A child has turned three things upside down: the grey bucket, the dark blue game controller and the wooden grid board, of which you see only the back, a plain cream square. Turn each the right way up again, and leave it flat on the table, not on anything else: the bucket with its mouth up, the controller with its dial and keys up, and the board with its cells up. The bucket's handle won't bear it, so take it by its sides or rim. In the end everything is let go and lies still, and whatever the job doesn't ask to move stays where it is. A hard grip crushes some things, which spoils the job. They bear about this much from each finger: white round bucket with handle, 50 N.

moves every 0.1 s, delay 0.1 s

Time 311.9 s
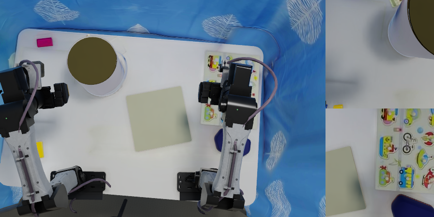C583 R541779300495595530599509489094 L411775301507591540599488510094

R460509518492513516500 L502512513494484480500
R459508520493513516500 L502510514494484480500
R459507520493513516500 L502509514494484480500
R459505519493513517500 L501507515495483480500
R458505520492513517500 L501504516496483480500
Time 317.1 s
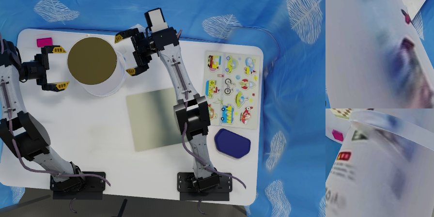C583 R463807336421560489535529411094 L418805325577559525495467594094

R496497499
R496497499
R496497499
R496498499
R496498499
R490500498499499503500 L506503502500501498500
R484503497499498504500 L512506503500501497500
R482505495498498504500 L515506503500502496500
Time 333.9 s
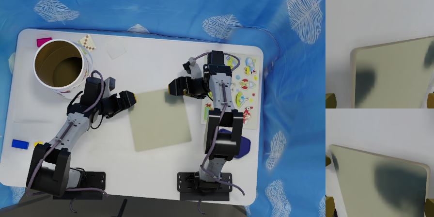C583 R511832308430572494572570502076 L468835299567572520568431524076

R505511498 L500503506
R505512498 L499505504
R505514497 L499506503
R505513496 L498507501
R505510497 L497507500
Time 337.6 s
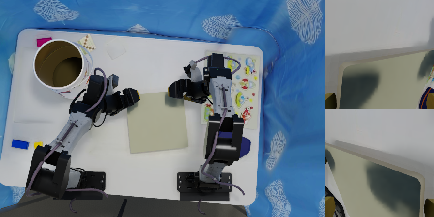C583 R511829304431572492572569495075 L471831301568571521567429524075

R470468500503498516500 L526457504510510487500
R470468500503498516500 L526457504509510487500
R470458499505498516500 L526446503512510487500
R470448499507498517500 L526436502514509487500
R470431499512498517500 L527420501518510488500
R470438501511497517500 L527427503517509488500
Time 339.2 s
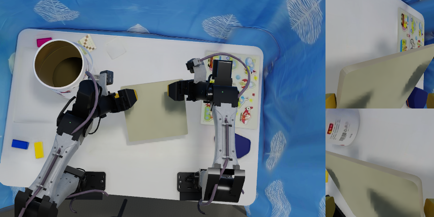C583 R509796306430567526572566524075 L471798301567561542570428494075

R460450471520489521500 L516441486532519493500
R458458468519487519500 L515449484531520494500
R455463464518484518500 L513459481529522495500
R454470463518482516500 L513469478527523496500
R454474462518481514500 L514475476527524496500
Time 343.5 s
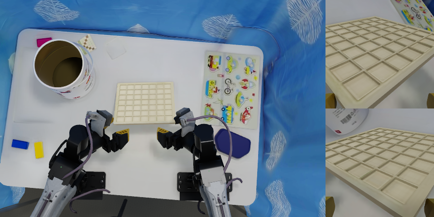C583 R502812277436555554577544546076 L464813278570552549572452449076

R467521472489480514500 L527513477493517489500
R467519472490480514500 L527512476494518489500
R467514472492480514500 L526507476495518489500
R467506474494480515500 L526501477496518489500
R468501475495480515500 L526496479498518488500
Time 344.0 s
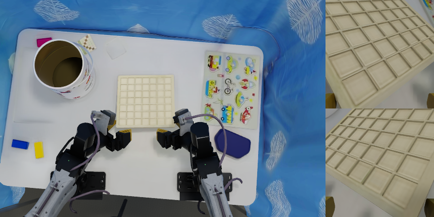C583 R502827277438561549579547540076 L464827278568558546574449455076

R468498476496480515500 L526493479498518488500
R468493476497480515500 L526489480499518488500
R468491476498480515500 L526486480500517488500
R468489477498481515500 L526485481500517488500
R468490477498481515500 L526485481500517488500
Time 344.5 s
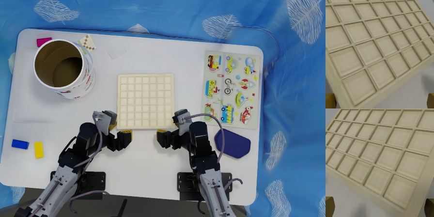C583 R502832277438563548579548538076 L464832278567559545574449457076

R469490478498481515500 L526486482500517488500
R469490478498481515500 L526486482501517488500
R469487478499481515500 L526483482501517488500
R469484478499481515500 L526480482501517488500
R469482478499481515500 L526477483501517487500
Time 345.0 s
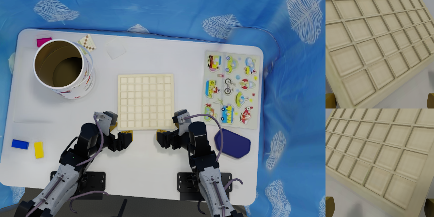C583 R502835276439564547579548537076 L464836277567560544574448457076

R469481478500481516500 L526477484501517487500
R469481479500481516500 L526477484501517487500
R469481478499481515500 L526476484502517487500
R468480479499481515500 L526476483502517487500
R468480479500481516500 L526475483502517487500
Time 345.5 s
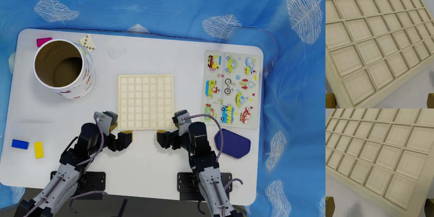C583 R502835276439564547579548537076 L464836277567560544574448457076

R469480479500481516500 L526475484502517487500
R474484481499484513500 L520481485501514490500
R479489482498487510500 L515487487499511493500
R484493484497490508500 L510492489499508496500
R488499486495493505500 L505496492498505498500
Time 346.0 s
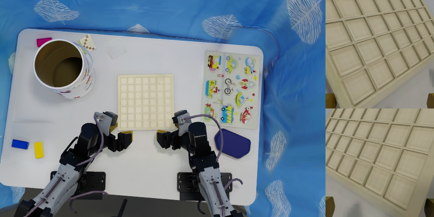C583 R502836276439564547579548537076 L464836277567560543574448458076

R497499488495495503500 L496498494498502501500
R506497491496498501500 L487499497497499503500
R510485497493498501500 L483486503495499502500
R514473505492499501500 L481474511493499502500
R517464507497495494500 L491465516503503499500
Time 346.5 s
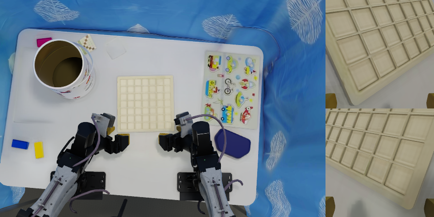C583 R504835272439569538579553532076 L460836273565567536576446464075

R518454509506490489500 L503457521515509496500
R521456506512486484506 L507456519521513495506
R525461504514484481506 L506457517521513495506
R529470501513484478506 L506456517522513495506
R532476500512483477500 L506455516523514495500
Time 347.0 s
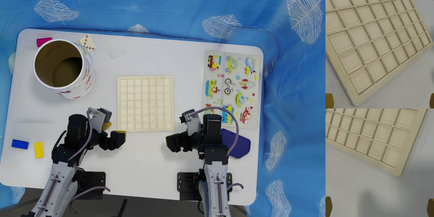C583 R513823269447581526583542537082 L460826277572561534569446452082

R534483499510483476505 L506455515523514495500
R536487498509483476500 L505455514523514495500
R538491497508483476505 L505456513523514495506
R539493496506483476500 L505456512523513495506
R539495496505482475505 L505456511522513495506
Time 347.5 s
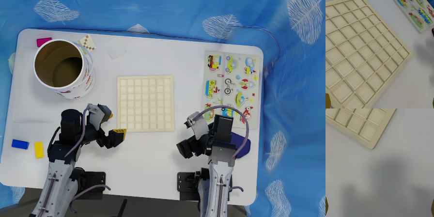C583 R526820266465591522583519553089 L462815281581549534556454432088

R540496495504482475500 L504455511523513495500
R541497493503482475500 L504456511523513495500
R542497492501482476500 L504457510523513495500
R542496491500482476500 L503457509522513495500
R542495490500482475500 L503456509523512495500
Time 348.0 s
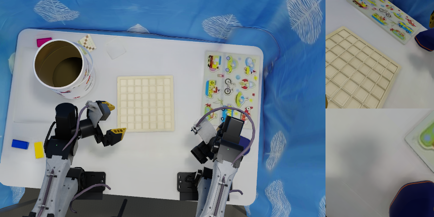C583 R539822263484597519575499566092 L464805283588538529543464417091

R541494488499482475500 L503456508523512495500
R541494487498483475500 L503457508523512495500
R541494486497483475500 L502457508523512495500
R541494485497483476500 L502458507523512495500
R529495489497487482500 L500466505519508496500
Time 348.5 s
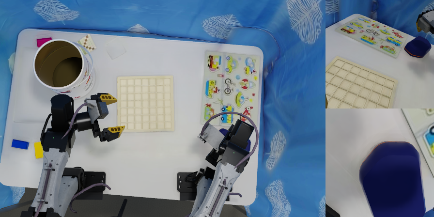C583 R555822259509598517558481579092 L466793286594526521527480406091

R525497488495488484500 L500468505518507496500
R523498488495489485500 L500469505517507496500
R525498488495490485500 L500468506517506496500
R517499490496492488500 L499474505514504497500
R510503492497494492500 L501479504511502499500
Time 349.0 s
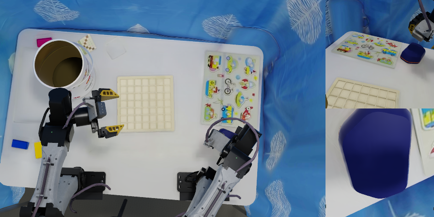C583 R563821256523596516544475586092 L467786287597520515517491402091

R506507494498497495500 L503482504510501499500
R504508495498499497500 L504483504509500500500
R503508496498500497500 L505486503506499500500
R503506496 L504488502504499500500
R503506496 L503491502503498501500
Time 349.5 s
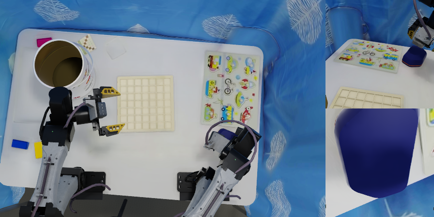C583 R564824256525595517541474588092 L469784288597517514515497401091

R503507496 L504493501503498501500
R503507496 L504493502503497501500
R502505496 L502495501502497501500
R502502497 L500497501501497502500
R502500497 L499496501502497502500
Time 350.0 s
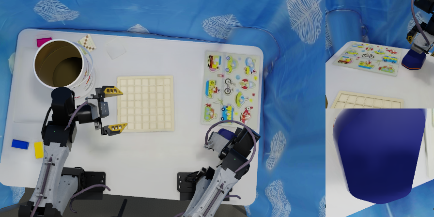C583 R564827256526595516541474588092 L470783288598517514515497401091

R503500497 L499495501503497501500
R503500497 L499494501504497501500
R503500497 L499495501504497501500
R502500497 L498496501503498501500
R502500497 L498496501503498501500
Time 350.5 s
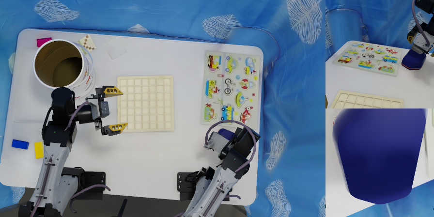C583 R564826256526595516541474587092 L470783288597517514515496401091

R502500496 L498495501504498501500
R502500496 L498495501504498501500
R502500497 L498495501504498501500
R502500497 L498495501504498501500
R502500496 L498495501504498501500
R502500496 L498495501504498501500
R502500497 L498495501504498501500
R502500497 L499496501503498501500
R502500496 L499498501
R502500497
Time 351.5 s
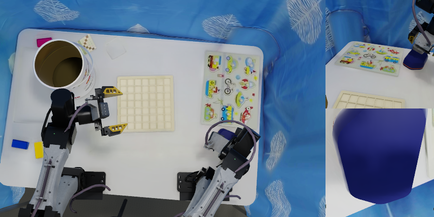C583 R564826256526595516541474587092 L470782288597517516516499401091

R502500497
R503500497
R502500497
R502500497
R502500496
R502500496
R502500497
R505507497499499498500
R509514496498499497500
R507519496497498497500
R504520496497498498500
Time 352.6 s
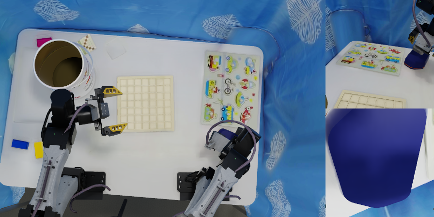C583 R566829257527595517540473587092 L470782288597518516517499401091

R504515500
R505510503
R506507504496500500500
R505506504495501500500
R504507503491501501500
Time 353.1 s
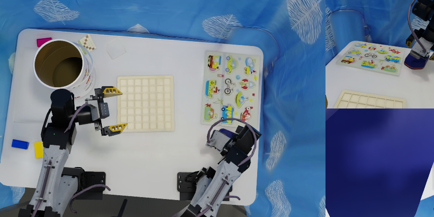C583 R567835258526596515539476589092 L470782288597518516517499401091

R505506504490501502500
R507504503490501501500
R507501503491501500500
R507497503495501498494
R507494504498501497494
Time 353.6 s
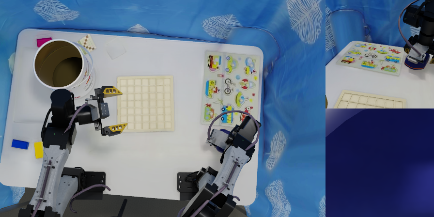C583 R566841257517598499540494591091 L470782288597518516517499401091

R507492504500501496489
R507492504500500496489
R507492504500500496489
R507492504500500496494
R507492504501500496494
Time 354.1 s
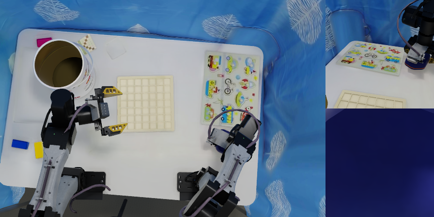C583 R566842257517598497541495591085 L470782288597518516517499401091

R506488503501500496494
R506483503500500496504
R507472503501500496500
R508461506503500495500
R510466509505500494500
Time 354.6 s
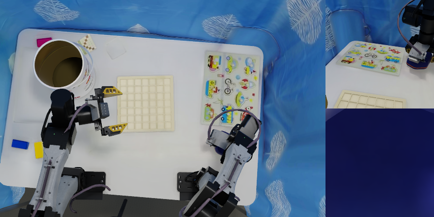C583 R565837255515599494541499591085 L470782288597518516517499401091

R511477509505500493500
R508486506503500495500
R507488504502500496500
R507488504502500495500
R507488504502500495500
R507488504502500495500
R507488505502500496500
R507488505502500496500
R507488505502500495500
R507488505502500495500
R507488505502500496500
R507489505502500496500
R507488505502500496500
R506488505502500496500
R507489505502500496500
R507489505502500496500
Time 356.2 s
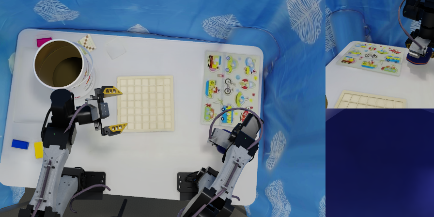C583 R566834256517598496541497591085 L470782288597518516517499401091

R507489505502500496500
R507489505502500495500
R507489505502500495500
R507489505502500496500
R507489505502500496500
R507489505502500496500
R507489505503500496500
R507489505502500496500
R506490504502500496500
R505491504502500496500
R505491503502500496500
R505491503502500496500
R495486507503499500500
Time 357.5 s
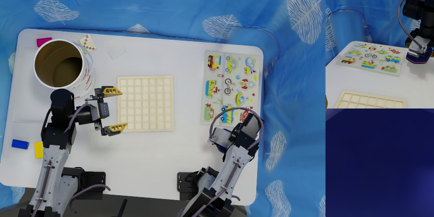C583 R567833257518598497541496591085 L470782288597518516517499401091

R486481512505499505500
R476477518508498509500
R469476523511499512500
R469479522511499512500
R466481522511500515500
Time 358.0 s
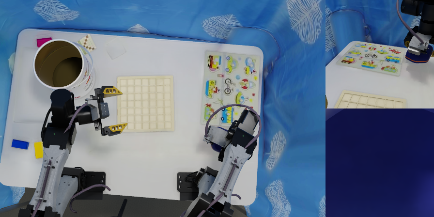C583 R558828260507600500537498593085 L470782288597518516517499401091

R461481522511500517500
R464483521511500516500
R461483522511500517500
R458483521511500519500
R462484519510500518500
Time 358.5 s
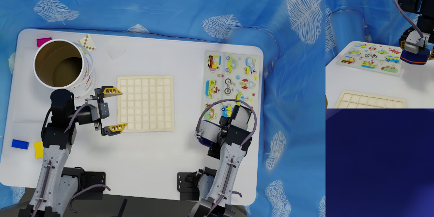C583 R546825265490599507535497593085 L470782288597518516517499401091

R459484519509500519500
R456483521510499521500
R461484518509499519500
R460483519509500520500
R456483520508499522500
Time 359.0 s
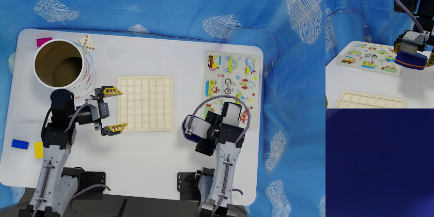C583 R531822271469594513533498594085 L470782288597518516517499401091

R462484516507499520500
R459484514505498522500
R455482514506497524500
R461485511504498521500
R459483507503497523500
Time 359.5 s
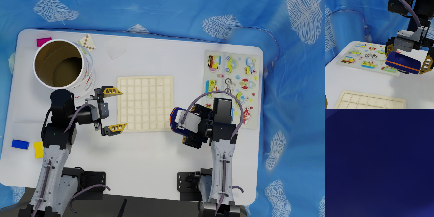C583 R518817278449584520530495595085 L470782288597518516517499401091

R456483507502496525500
R463486503501496522500
R462483501499496524500
R458479503500494525500
R466482501499495521500
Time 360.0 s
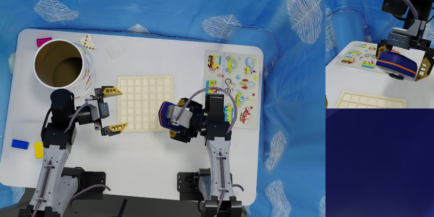C583 R506813283432570523527495596085 L470782288597518516517499401091

R465479497498494523500
R463476500499493525500
R458470500499490528500
R459467497496488529500
R462464495495487529500
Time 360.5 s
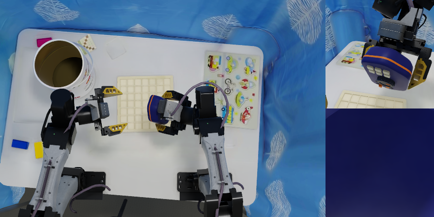C583 R493805288415549520520495598085 L470782288597518516517499401091

R465462494495485529500
R471464492495485526500
R477467490493485522500
R485476488493489515500
R491483489494492510500
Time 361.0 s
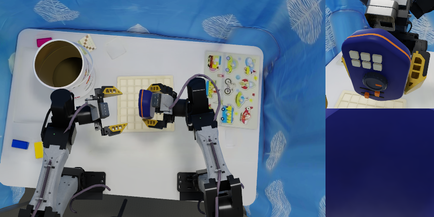C583 R483796290404527509509498600085 L470782288597518516517499401091

R495487491496494507500
R496489492498495505500
R496490493499495505500
R496491493500495504500
R497491493500495504500
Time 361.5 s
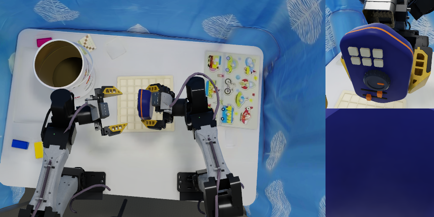C583 R483794289403523506507503600085 L470782288597518516517499401091

R497491493500496504500
R497491494501496504500
R497491494501496504500
R497492493501496504500
R497492493500496504500
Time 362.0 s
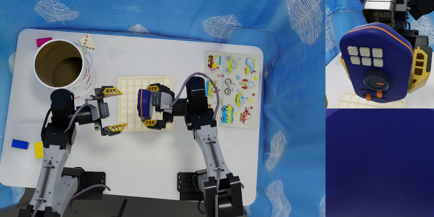C583 R482794289403523506507502600085 L470782288597518516517499401091

R497492492500495503500
R497493492500495503500
R497492493501496504500
R497490495502496504500
R497491494501496504500
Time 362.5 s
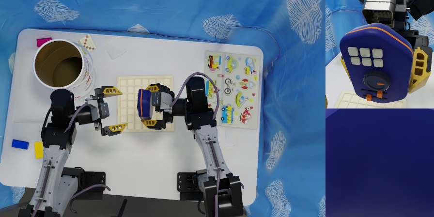C583 R482794289403522506507502600085 L470782288597518516517499401091

R497492492500496503500
R497492492500496503500
R497492493500496503500
R497492493500496503500
R497492493500496504500
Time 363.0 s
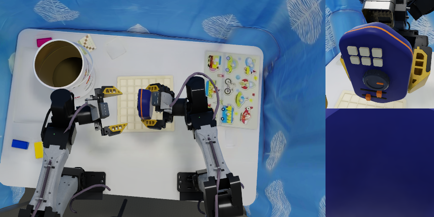C583 R482794289403523506507503600085 L470782288597518516517499401091

R497492493501496504500
R497492493501496503500
R497493492500495503500
R497493492500495503500
R497491493501496504500
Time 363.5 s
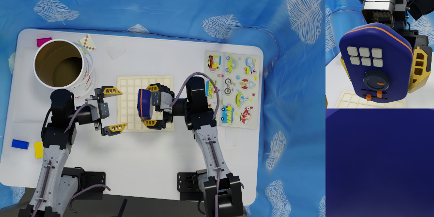C583 R482794289403523506507504600085 L470782288597518516517499401091

R497490494502496504500
R497491493502496504500
R497492493501496503500
R497492492500495503500
R497492492500495503500
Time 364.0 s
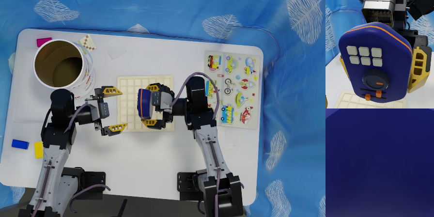C583 R482794289403523506507504600085 L470782288597518516517499401091

R497490494502496504500
R497489495503496504500
R497490494502496504500
R497491493501496504500
R497491493501496504500
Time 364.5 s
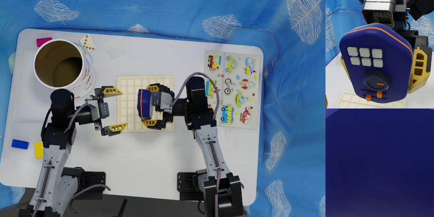C583 R482794289403523506507503600085 L470782288597518516517499401091

R497492493501496503500
R497492492500496503500
R497492492500496503500
R497492492501496503500
R497492493501496503500
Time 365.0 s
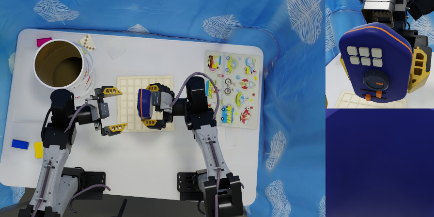C583 R482794289403523506507503600085 L470782288597518516517499401091

R497492493501496503500 L511505506500502499500
R497492493501496503500 L521509511499505497500
R497492493501496503500 L523514509494504498500
R497492493501496503500 L518519503488500500500
R498492493501496503500 L517516499490498501500
R498493495501497503500 L517516500491498501500
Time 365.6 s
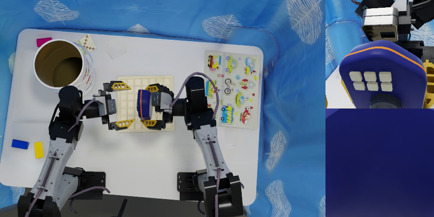C583 R482794288402521504505504600085 L478780291598513512511506401091

R499493497502498502500 L514517505491497502500
R499494498 L511519510491497502500
R499495499 L509517512493499502500
R499495499 L508514513494501502500
R499495498 L509510512496503502500
